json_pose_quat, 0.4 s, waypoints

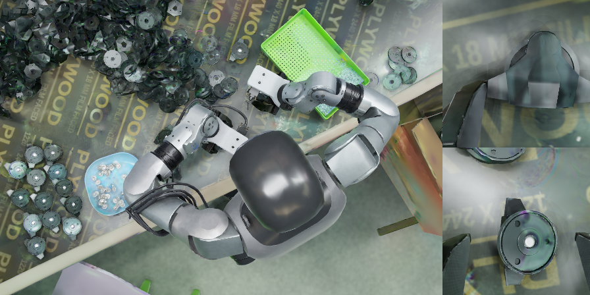R 223 -117 43, 43 27 -86, 51 -86 -2, 60. L 174 23 16, -28 -16 -95, -47 88 -1, 60. Camera 83 85 1195, 6 -4 -100, -51 -86 1
{"right": {"position": [0.223, -0.117, 0.043], "rotation": [0.078, -0.931, -0.253, -0.250], "gripper": 0.060}, "left": {"position": [0.174, 0.023, 0.016], "rotation": [0.156, 0.236, -0.958, 0.045], "gripper": 0.060}}

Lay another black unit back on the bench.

{"right": {"position": [0.212, -0.090, 0.106], "rotation": [0.299, -0.907, -0.192, -0.227]}, "left": {"position": [0.175, 0.028, 0.054], "rotation": [0.176, 0.259, -0.947, 0.077], "gripper": 0.049}}
